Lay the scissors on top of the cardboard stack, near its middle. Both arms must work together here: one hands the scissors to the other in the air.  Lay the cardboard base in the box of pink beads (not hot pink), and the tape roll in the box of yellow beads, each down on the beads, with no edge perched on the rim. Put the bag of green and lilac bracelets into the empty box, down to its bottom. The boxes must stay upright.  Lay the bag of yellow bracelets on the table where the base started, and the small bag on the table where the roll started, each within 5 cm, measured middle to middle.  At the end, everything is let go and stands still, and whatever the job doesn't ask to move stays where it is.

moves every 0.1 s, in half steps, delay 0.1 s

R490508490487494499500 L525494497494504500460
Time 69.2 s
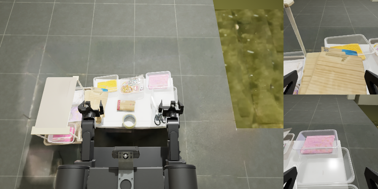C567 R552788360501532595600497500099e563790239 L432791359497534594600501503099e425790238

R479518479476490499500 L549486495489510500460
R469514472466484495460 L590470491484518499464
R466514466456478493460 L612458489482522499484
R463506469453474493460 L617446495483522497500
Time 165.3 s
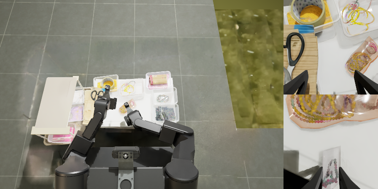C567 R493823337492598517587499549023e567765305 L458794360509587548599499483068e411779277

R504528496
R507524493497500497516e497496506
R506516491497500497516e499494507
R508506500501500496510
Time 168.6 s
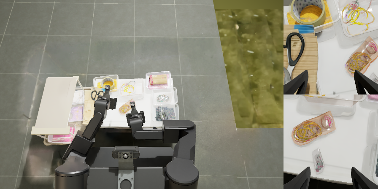C567 R498800339496585553598493519059e568758311 L458794360509587548599499483068e411779277

R489490489499494504500
R490490487497496506500
R494492492
R497496494
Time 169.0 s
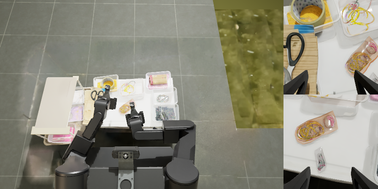C567 R497799338494585553598494521059e568758311 L458794360509587548599499483068e411779277

hold
hold
hold
hold
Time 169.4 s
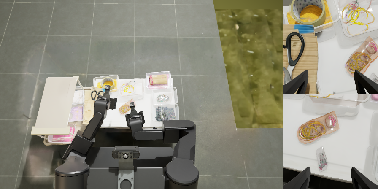C567 R497798338493585552598495521059e568758311 L458794360509587548599499483068e411779277

hold
hold
hold
hold
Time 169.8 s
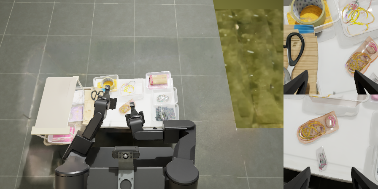C567 R497798338493585552598495521059e568758311 L458794360509587548599499483068e411779277

hold
hold
hold
hold
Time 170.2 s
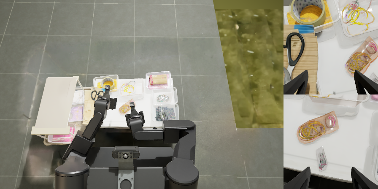C567 R497798338493585552598495521059e568758311 L458794360509587548599499483068e411779277

hold
hold
hold
hold
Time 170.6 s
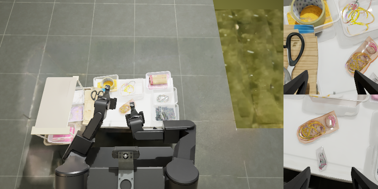C567 R497798338493585552598495521059e568758311 L458794360509587548599499483068e411779277

done
